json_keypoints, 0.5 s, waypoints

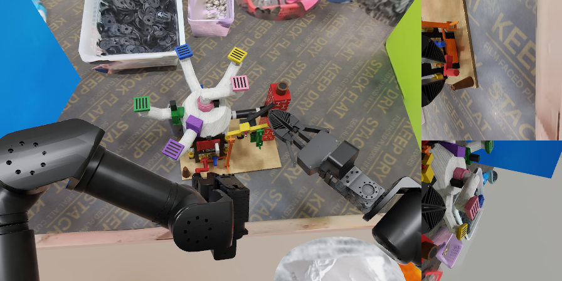R 484 -137 270, 75 66 -8, 65 -71 27, 0. L 399 18 105, 54 26 -80, -13 97 22, 21. Camera 146 3 873, 42 0 -91, 0 -100 0
{"right": {"points": [393.8, -215.3, 280.2, 477.3, -129.5, 267.4, 490.4, -143.7, 272.7]}, "left": {"points": [334.7, -13.0, 201.0, 396.6, 37.7, 109.2, 402.0, -1.9, 100.2]}}

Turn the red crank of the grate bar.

{"right": {"points": [393.6, -215.3, 279.9, 477.2, -129.5, 267.1, 490.2, -143.8, 272.4]}, "left": {"points": [337.4, 26.6, 181.0, 402.0, 51.9, 80.8, 407.9, 10.2, 83.0]}}
